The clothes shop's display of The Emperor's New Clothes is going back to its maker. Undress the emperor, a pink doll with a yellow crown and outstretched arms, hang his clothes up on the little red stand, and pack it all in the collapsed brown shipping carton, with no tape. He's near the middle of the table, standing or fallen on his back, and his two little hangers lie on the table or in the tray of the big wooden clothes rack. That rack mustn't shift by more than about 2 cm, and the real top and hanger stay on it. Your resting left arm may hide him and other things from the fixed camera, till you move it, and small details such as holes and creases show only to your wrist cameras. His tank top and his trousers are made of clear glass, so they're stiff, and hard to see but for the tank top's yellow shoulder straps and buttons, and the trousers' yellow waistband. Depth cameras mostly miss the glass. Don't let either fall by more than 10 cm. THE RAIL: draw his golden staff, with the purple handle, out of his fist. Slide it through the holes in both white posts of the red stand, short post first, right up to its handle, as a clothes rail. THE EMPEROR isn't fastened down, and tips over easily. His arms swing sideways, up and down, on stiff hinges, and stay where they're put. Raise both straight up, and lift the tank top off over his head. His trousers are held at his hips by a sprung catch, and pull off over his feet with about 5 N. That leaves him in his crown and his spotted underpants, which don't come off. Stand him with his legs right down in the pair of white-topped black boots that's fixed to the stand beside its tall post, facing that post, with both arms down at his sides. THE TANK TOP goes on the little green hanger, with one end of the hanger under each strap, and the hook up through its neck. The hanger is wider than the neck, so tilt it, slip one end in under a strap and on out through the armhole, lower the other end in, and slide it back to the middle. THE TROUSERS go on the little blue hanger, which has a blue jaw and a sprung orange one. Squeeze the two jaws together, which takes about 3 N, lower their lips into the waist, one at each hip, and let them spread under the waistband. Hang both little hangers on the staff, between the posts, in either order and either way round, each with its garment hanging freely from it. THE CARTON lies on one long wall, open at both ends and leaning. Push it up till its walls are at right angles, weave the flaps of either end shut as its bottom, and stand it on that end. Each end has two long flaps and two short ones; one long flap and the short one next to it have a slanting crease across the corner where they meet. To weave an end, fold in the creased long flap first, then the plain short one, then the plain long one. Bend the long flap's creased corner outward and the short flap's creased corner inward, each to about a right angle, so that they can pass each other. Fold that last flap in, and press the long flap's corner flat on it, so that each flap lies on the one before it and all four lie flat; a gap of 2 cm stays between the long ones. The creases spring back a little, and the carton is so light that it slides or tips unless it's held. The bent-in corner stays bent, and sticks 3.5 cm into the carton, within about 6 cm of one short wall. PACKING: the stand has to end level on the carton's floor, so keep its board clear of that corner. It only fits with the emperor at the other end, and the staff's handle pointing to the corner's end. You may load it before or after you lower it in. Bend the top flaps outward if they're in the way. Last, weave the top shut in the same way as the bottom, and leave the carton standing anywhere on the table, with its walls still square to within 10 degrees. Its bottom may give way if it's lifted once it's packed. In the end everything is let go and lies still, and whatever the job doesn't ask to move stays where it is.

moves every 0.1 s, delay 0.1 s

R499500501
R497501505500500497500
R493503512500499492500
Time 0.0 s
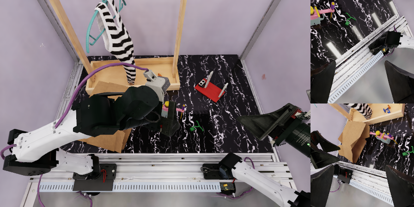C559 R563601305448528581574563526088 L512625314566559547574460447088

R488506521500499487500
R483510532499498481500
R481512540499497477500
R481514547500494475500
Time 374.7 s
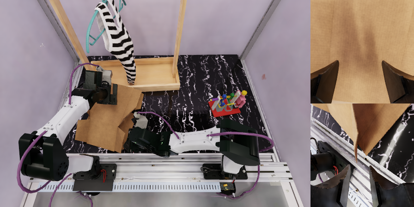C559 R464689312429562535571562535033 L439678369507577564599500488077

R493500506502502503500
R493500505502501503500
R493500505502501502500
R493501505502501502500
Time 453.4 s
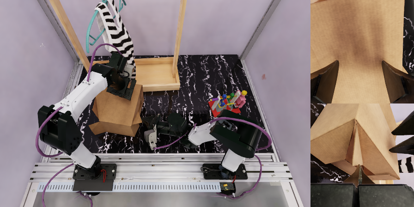C559 R482684340404519523496416554000 L459672369511591539594502467077

R487504494502501503500 L500506490495501500500
R486501496502501504500 L500506490495501500500
R484499499502501504500 L500506490495501500500
R482496501502502504500 L500506490495501500500
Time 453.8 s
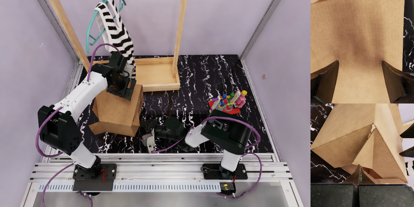C559 R479688338404519522495416554000 L459672369511591539594502467077

R479492504502502504500 L500506490495501500500
R478489505502502505500 L500506490495501500500
R479488506502502505500 L500506490495501500500
R479486506502502505500 L500506490495501500500
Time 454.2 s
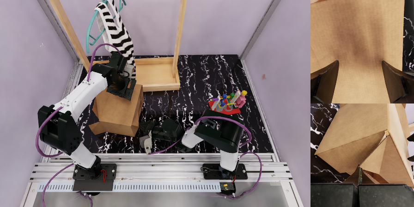C559 R476692337404521521494416555000 L459672369511591539594502467077

R483484506503502505500 L500506490495501500500
R485483505503502505500 L500506490495501500500
R492482504503502505500 L500506490495501500500
R498482503503501505500 L500506490495501500500
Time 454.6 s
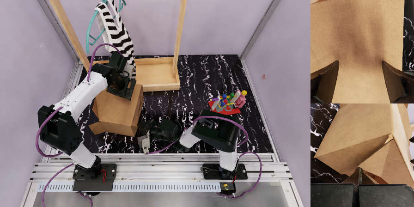C559 R474692337405521522494417555000 L459672369511591539594502467077

R506482501503501505500 L500506490495501500500
R513482500503501505500 L500506490495501500500
R517482499503501505500 L500506490495501500500
R512480501503501505500 L500506490495501500500
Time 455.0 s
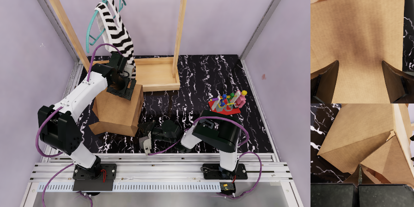C559 R477693336405521522494417555000 L459672369511591539594502467077

R509479503503501506500 L500506490495501500500
R507481502503501505500 L500506490495501500500
R509484501503501504500 L500506490495501500500
R508484501503501504500 L500506490495501500500
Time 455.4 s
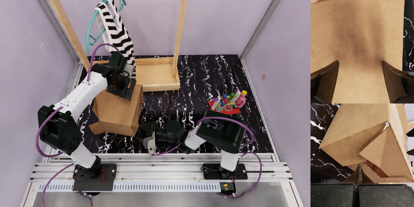C559 R481692336405520522495416555000 L459672369511591539594502467077

R507484502503501504500 L500506490495501500500
R507484502503501504500 L500506490495501500500
R507484503503501504500 L500506490495501500500
R505485503503500504500 L500506490495501500500
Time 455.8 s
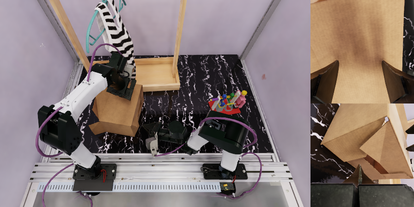C559 R483691335405520522495416555000 L459672369511591539594502467077

R502485503503500504500 L500506490495501500500
R500486503503500504500 L500506490495501500500
R499486502503500504500 L500506490495501500500
R499487502503501503500 L500506490495501500500
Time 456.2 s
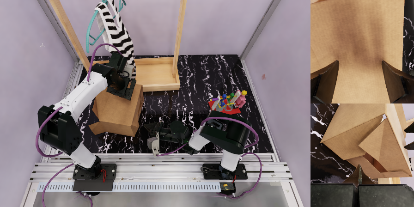C559 R484691335404519522496416555000 L459672369511591539594502467077

R500487503503501503500 L500506490495501500500
R500488503502501503500 L500506490495501500500
R500488503502501503500 L500506490495501500500
R500488503503501503500 L500506490495501500500
R500488503503501503500 L500506490495501500500
R500488503502501503500 L500506490495501500500
R500488503502501503500 L500506490495501500500
R500488503502501503500 L500506490495501500500
R500488503502501503500 L500506490495501500500
R500488503502501503500 L500506490495501500500
R500488503502501503500 L500506490495501500500
R499489503502501502500 L500506490495501500500
R500493502 L500506490495501500500
